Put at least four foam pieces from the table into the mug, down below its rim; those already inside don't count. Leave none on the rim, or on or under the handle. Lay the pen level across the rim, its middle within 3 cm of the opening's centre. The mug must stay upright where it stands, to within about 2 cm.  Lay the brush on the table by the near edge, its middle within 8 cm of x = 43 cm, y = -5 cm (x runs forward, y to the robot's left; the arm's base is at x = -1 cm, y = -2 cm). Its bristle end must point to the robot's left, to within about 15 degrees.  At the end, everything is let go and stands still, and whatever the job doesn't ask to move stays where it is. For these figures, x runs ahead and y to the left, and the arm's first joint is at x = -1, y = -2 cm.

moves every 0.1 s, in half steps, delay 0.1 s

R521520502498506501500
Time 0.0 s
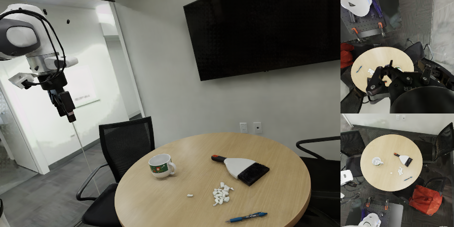C514 R402529413491598516432482571087e372453288

R542540506498512501500
R577574512496524500500
R608600516494534501500
R629618519491540500500
R638628520489542500500
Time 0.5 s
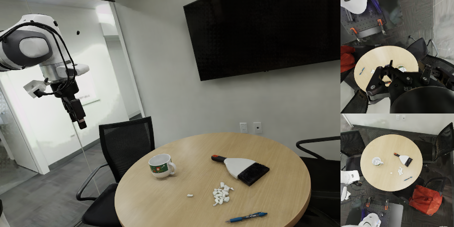C514 R412539414493598516440483578087e373451294

R639632523489542500500
R639632523489542500500
R638632526487542501500
R639632528488542503500
R639630532488542503460
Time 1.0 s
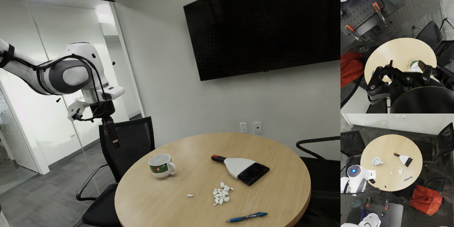C514 R437563416497599513462487592087e384444316

R643630537490544502460
R644634539490544502460
R646636538490544502460
R646638538490542502468
R648640537490542502479
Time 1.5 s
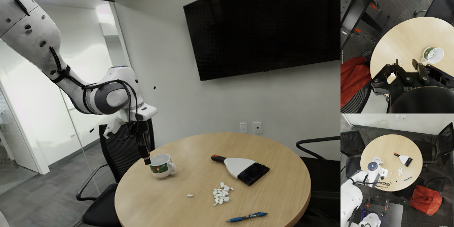C514 R461586419499600508488492599048e407447340

R648640537492544501489
R648642537492544501500
R636644536491542500500
R625646534491540500500
R595626532493532499500
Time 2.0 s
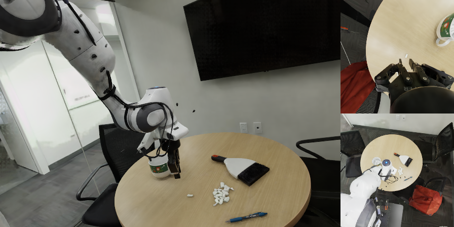C514 R485610422499600503515497599032e428462359

R571606527495524498500
R545566524497516497500
R529532520498510496500
R521510517498506496500
R515498513
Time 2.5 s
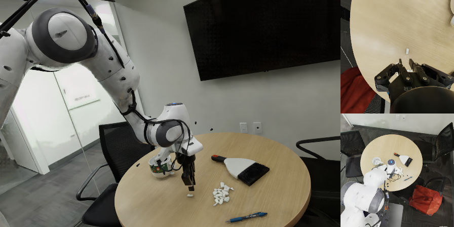C514 R494626424499600500527500596032e438476368

R513498510
R511500506
R508504503
R505510502
R502510499
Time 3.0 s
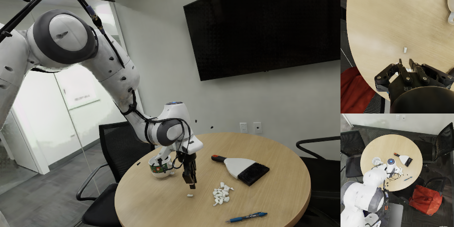C514 R495625425500600500528499596032e438476369

R502508499
R502504499
hold
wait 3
R482500508
R466498517
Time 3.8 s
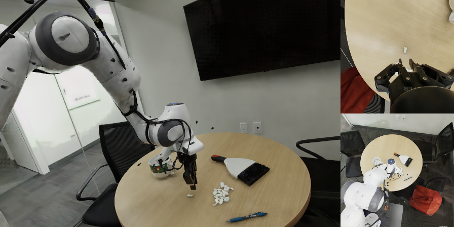C514 R496626426500600500529500596032e438477369

R456496524
R453494523
R465494511
R479494496
R490494487
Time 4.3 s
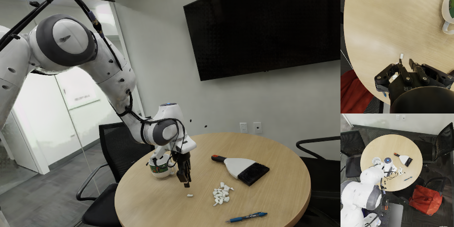C514 R489626431500600500528500596032e435477372

R495494483
R494494485
R492494488
R491496491
R494498492
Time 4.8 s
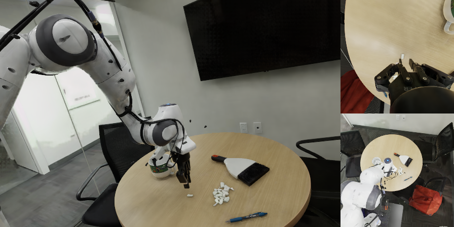C514 R489627430500600499529501596032e435477372

R496496495
R497494497
R499494498
R500492500
R500492500
R500492500
R500494500
R500494500
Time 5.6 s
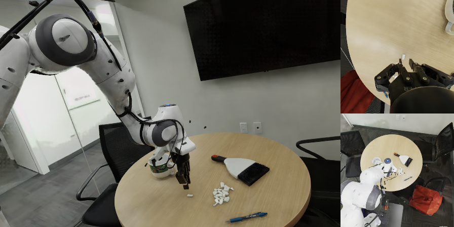C514 R489627430500600499529501596032e435477372

hold
hold
hold
hold
hold
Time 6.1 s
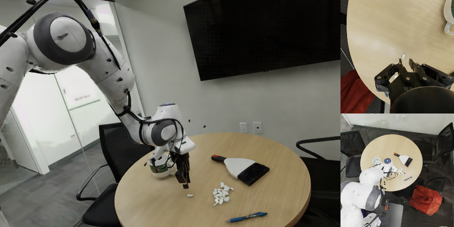C514 R488626430500600499529500596032e435476371

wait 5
R498508501
R498514501
R498516501
R498520501
R499526503
R499526503
R502530504
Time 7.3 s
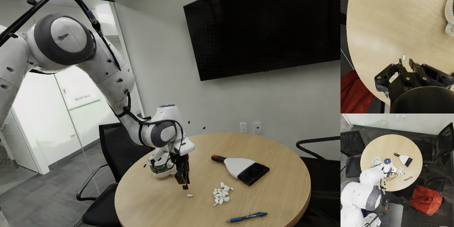C514 R488627429500600500529500596032e435476371

R502530504
R502528505
R502530505
R503530507
R503528507
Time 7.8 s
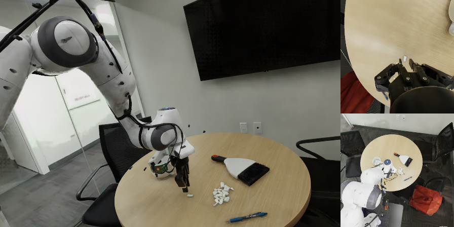C514 R487630429500600500528500596032e436478372

R506524508
R506520508
R507516510
R507514510
R507514510
R507514510
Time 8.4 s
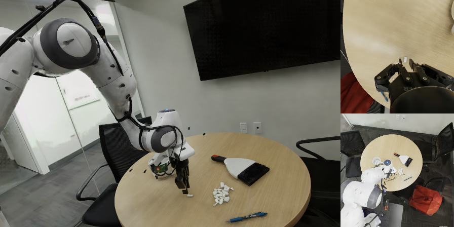C514 R487632429500600500528500596032e436479373

R506518508
R504520505
R502518504
R501516502
R501512502
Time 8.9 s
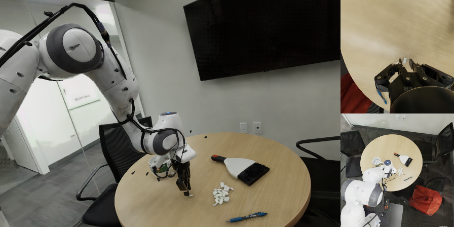C514 R487635429500600500528500596032e437482374

R501512502
R501510502
R501510502
R500510500
R500512500
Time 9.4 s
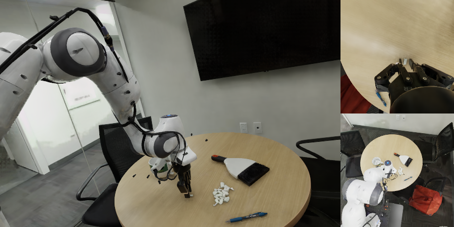C514 R488638430500600500528500596032e438484375

R498512501
R501512502
R501510502
R501510502
R499510503
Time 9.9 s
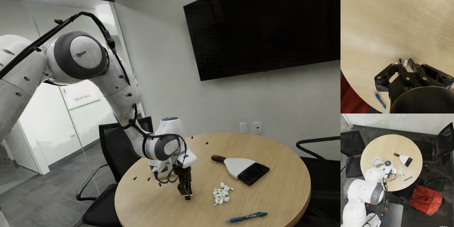C514 R488640430500600500528500596032e439485376

R498514501
R500500500
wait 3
R500500500500500500468
R500498500500500500468
R500498500500500500471
R498494496500500500482
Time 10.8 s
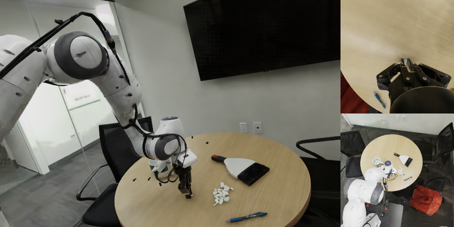C514 R488640430500600500528500596014e439486376

R498494496500500500490
R498494496500500500490
R498494496500500500490
R498494496
R498494496
R497494497
R497494497
R497494497
R497494497
R497494497
R497494497
R497496497
R497496497
R498498496
hold
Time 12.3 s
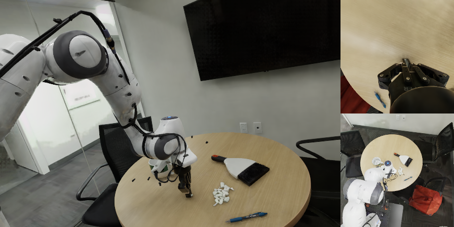C514 R488639430500600500528500596010e438485376

hold
hold
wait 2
R498476505500492500490
R496450511500482500490
R489408525500466500490
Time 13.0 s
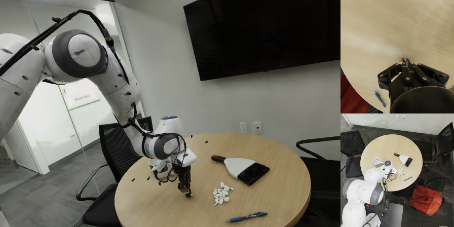C514 R488638430501600500527500596010e438483375

R479376536498452501490
R464362557496440502490
R452360574495432502490
R440390597495430502490
R437420615495432502490
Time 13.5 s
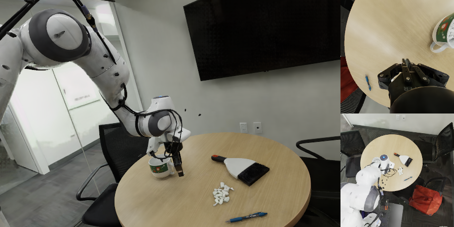C514 R483616441501600502494498600010e432473371

R437458633496436500490
R438486646496438500490
R444514650496438500490
R449536652496438500490
R471576622496456500490
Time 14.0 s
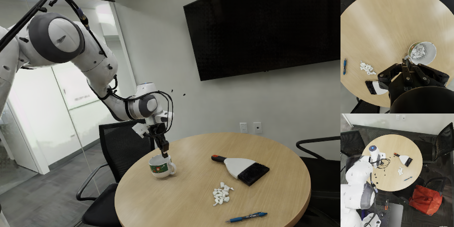C514 R468605465500600502455498589010e427474374

R487606593496472500490
R505614557494486501490
R514606536496492500490
R520572526497496497490
R519542524
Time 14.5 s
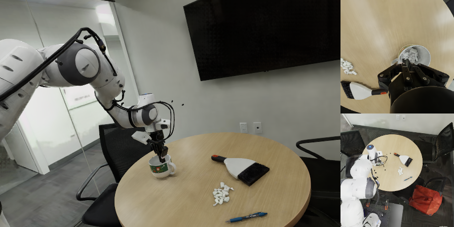C514 R462619476498600500442499581010e429487384

R519522522
R515512520
R514512516
R510514513
R506518508497498499514
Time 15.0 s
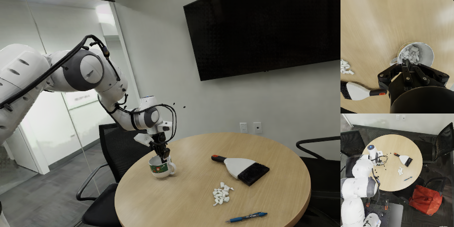C514 R464622478500600501441499581010e429491385

R503516503497500499513
R502510499498500501513
R503504497
R504498494
R504498494
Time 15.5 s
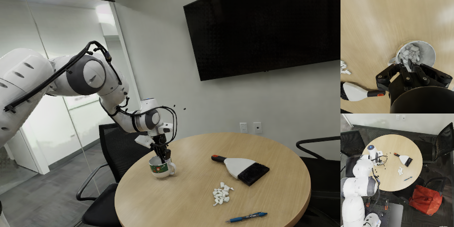C514 R464625480500600501441500581023e429494387

R503496492
R503496492
R503496492
R503496492
R502496495
R502496495
R500496496
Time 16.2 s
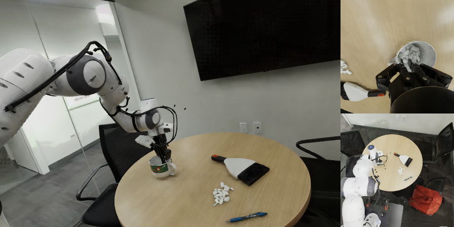C514 R465625480500600500441500581023e429494387

R501496497
R499496498
R499496498
R499496498
R497496499
R497496499
R497496499
R497498499
R497500497
R497500497
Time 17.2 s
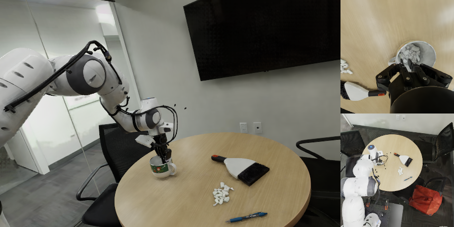C514 R465624479500600500441500581023e430493386

R497500497
R497500497
R497500497
R497500497
R497472497
R497444499
R522414481500492500500
R549396463500484500500
R591428433500470500500
R620468410501462502500
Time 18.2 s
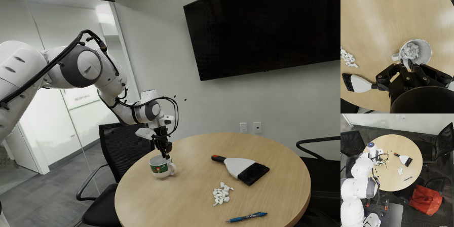C514 R470613477501600500436501577023e431487383

R633508400501456502500
R635530401501452502500
R635536410503450501517
R635536420504448498517
R637540428505448498514
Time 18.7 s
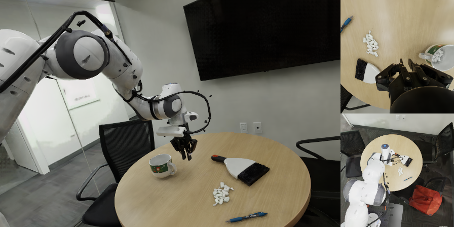C514 R497612455499600498417500556031e441484372

R641544433505448498500
R636564446505448498500
R630582458505448498500
R597590481505458498500
R569592502505468498500
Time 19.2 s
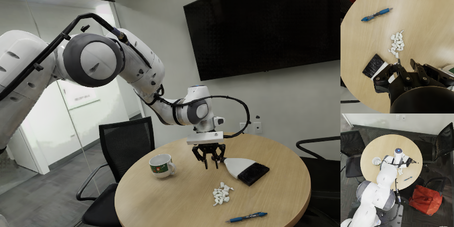C514 R520618436498600498404499526040e452489364

R543570523505480496500
R529546535507490495500
R521526539507494495500
R520514535506498493500
R521512528504498494500
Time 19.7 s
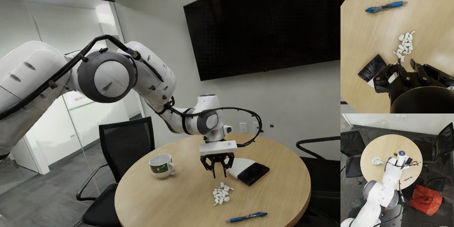C514 R525627434497600498401498516040e457497363

R520514526504498494500
R516520521
R512522517
R507516510
R505508507
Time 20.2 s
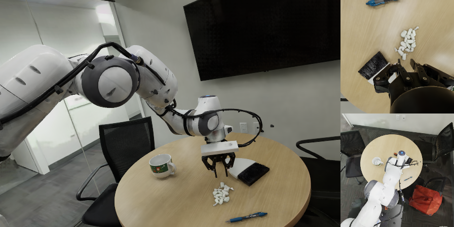C514 R527629436499600500401499515040e457500364

R503502507
R502498505
R502498504
hold
hold
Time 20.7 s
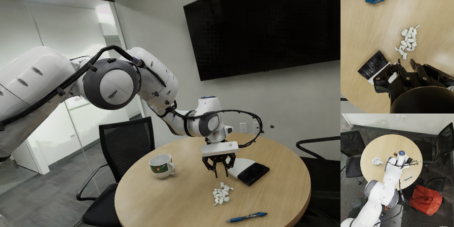C514 R527629437499600500401499515040e458501364

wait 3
R498526501
R495550502
R495546504
R498534505
R503514503
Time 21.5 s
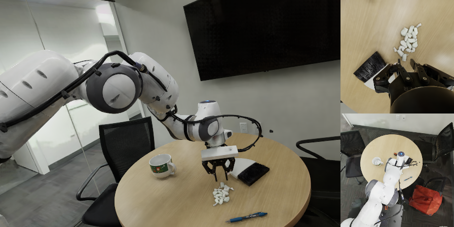C514 R526635437500600500401500514040e458503365

R505502502
R505496502
R504496500
hold
hold
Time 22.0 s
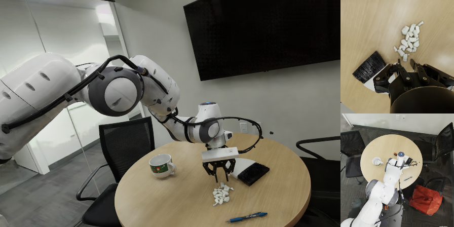C514 R527636438500600500401500514040e458505366

R497508499
R497516499
R497520499
R500520500
R501516502
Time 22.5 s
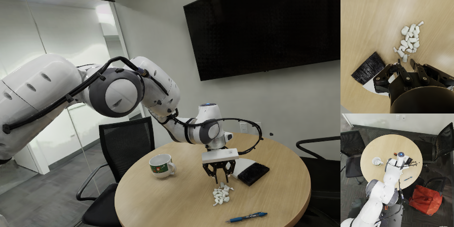C514 R526637438500600500401500515040e458506366

R503514501
R503510503
R503508503
R503506503
R503504503
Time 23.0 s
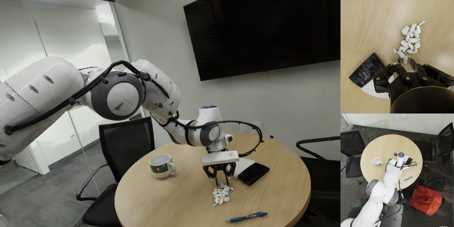C514 R526639437500600500401500515040e458508366

hold
hold
hold
hold
hold
hold
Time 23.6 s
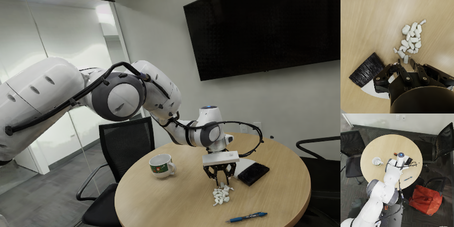C514 R526640438500600500401500515040e458508366

hold
R500498500500502500460
R500498500500502500460
R497498499500500500463
R497498499500500500473
R497498499500500500484
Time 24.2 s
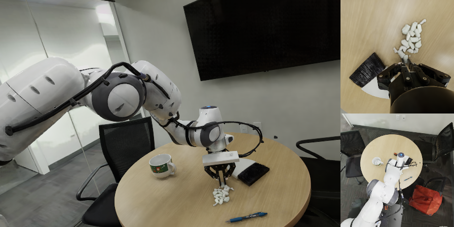C514 R527640438500600500401500515015e458508366

R499498498500500500485
R499498498500500500485
R499498498500500500485
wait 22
R493474503500502500490
R488448508500506500490
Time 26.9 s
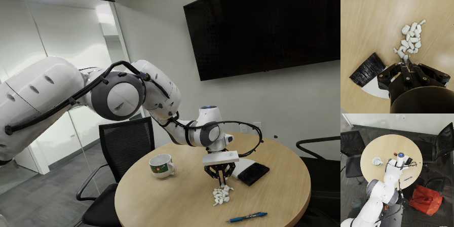C514 R526639438500600500401500515014e458507366

R470408520500512500490
R452374530499516503490
R419364545500520504490
R393364554498522505490
R366392564498522505490
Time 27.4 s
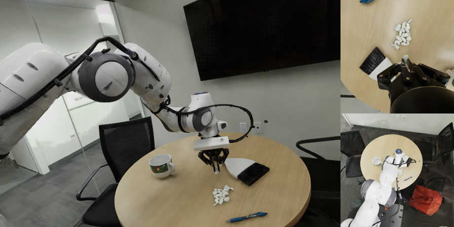C514 R522622444503600501403502524014e453496367

R350420571497522508490
R341454575497522508490
R341476579499522507490
R346492581498522505490
R349496584498522505490
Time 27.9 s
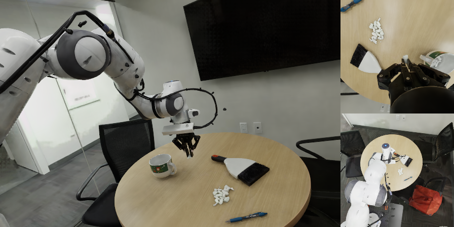C514 R495609460502600500407502536014e441483372

R355498586500522504490
R358496589500522504490
R371512584499520503490
R384528578499520503490
R424564560499514503490
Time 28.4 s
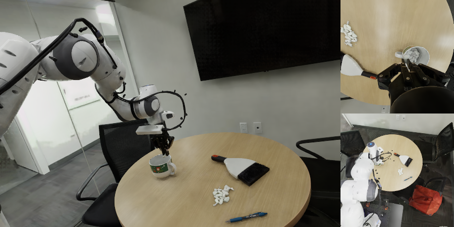C514 R467609476501600500412501548014e430483380

R457598545500508504490
R489608533502506504490
R506606528502504504490
R510574526
R507544530
